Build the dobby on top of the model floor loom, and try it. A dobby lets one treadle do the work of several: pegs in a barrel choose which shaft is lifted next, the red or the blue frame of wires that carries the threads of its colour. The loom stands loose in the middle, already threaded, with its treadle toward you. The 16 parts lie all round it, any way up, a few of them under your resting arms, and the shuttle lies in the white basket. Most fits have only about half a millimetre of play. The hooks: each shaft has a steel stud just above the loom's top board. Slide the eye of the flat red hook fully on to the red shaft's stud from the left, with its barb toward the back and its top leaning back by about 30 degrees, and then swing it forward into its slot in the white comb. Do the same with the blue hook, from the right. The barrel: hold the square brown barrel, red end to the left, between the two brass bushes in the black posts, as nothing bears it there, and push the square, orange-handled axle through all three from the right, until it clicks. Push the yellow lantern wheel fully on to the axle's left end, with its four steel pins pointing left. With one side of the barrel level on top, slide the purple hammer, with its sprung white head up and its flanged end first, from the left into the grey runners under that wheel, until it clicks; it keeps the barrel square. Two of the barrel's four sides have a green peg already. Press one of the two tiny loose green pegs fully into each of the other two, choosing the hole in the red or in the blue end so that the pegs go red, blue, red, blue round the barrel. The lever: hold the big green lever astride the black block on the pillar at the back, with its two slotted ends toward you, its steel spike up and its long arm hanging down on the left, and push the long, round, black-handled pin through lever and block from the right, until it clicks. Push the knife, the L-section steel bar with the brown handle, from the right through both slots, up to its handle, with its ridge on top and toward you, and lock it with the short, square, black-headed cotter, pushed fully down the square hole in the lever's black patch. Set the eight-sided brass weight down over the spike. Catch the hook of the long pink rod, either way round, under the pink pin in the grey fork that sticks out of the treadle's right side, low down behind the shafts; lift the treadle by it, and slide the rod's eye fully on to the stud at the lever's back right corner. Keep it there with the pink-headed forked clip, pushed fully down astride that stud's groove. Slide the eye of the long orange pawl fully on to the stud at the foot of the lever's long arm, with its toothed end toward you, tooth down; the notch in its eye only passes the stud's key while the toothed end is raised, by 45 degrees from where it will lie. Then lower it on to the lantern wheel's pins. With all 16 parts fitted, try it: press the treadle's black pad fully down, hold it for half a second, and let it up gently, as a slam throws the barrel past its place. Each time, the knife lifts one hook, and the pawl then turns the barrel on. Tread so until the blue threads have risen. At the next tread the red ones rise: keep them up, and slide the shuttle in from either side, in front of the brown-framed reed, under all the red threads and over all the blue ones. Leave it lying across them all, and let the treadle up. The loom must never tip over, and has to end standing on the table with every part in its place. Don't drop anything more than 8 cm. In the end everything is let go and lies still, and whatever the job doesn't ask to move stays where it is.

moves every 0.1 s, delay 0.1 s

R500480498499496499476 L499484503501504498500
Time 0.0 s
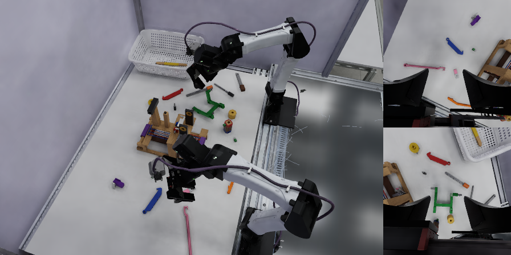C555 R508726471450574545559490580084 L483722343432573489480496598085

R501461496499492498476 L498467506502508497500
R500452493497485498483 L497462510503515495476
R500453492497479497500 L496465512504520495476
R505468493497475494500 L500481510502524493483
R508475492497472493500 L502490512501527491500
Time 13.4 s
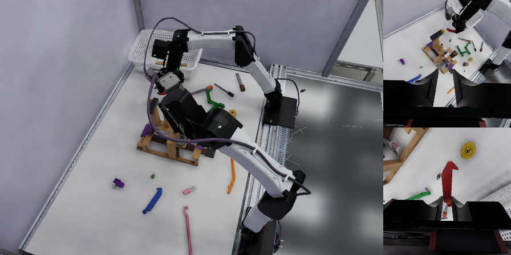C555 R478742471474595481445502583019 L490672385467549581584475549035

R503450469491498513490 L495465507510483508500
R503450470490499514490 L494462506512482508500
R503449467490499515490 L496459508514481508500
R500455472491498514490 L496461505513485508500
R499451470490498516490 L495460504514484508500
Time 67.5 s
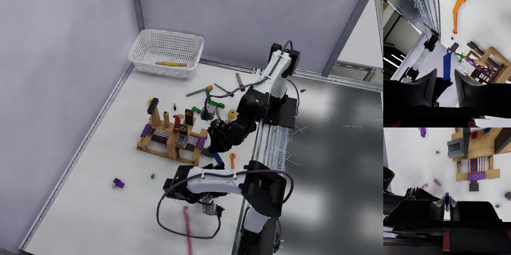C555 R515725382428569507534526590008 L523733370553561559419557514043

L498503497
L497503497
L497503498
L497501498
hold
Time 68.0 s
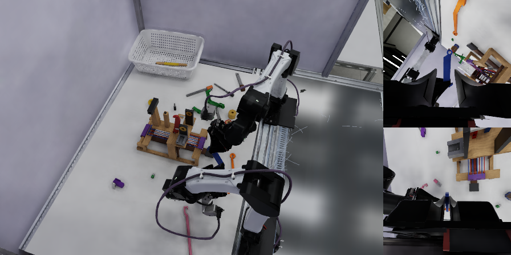C555 R515725382428569507534526590008 L523734369554561558420558514043

hold
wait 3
R498488512
R496477524
R491464539501500499493
R487456549
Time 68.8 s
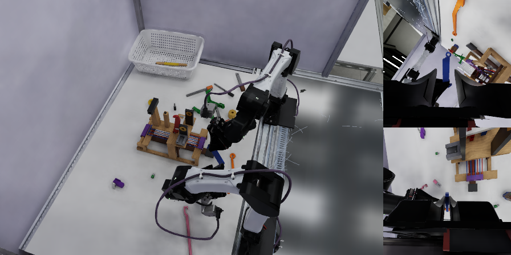C555 R515722385428569508535526590008 L523734369554562557419557514043

R485456553503498498493
R485459552504496498493
R487467546506495497493
R489475542506494497493
R491479536506493498493
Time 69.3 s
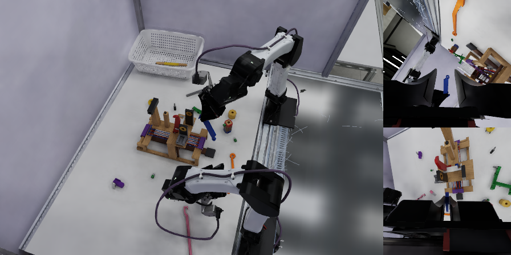C555 R507706406428569511539526589008 L523734369554562557419557514043

R490483535506493498493
R488481535506493499493
R486480535505494500493
R483484535506493501493
R481487535506493501493
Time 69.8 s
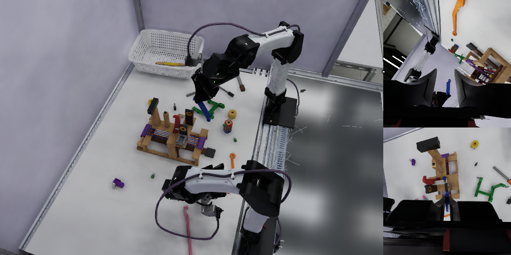C555 R502700423430570515538519591008 L523734369554562557419557514043

R479489533506493502493
R472496529507493503493
R466501524507492504493
R463505520507492505493
R459517513507493504493
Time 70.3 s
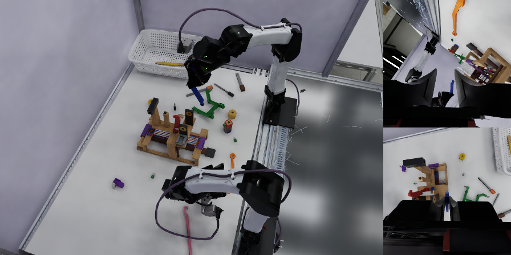C555 R495698438430569519536511593008 L523734369554562557419557514043

R456528506508493503493
R459529499507494502493
R461532489506494502493
R463530483505495502493
R467525479504496503493
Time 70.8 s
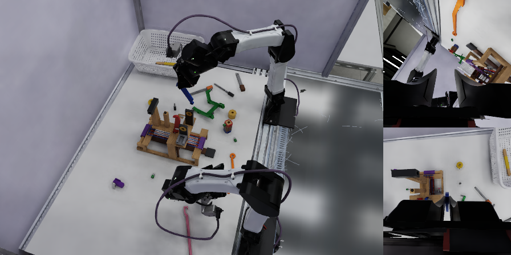C555 R485705442429567522532504595008 L523734369554562557419557514043

R470523477504497503493
R476517475503498503493
R479509474502498504493
R481503476501499505493
R481498478500500506493
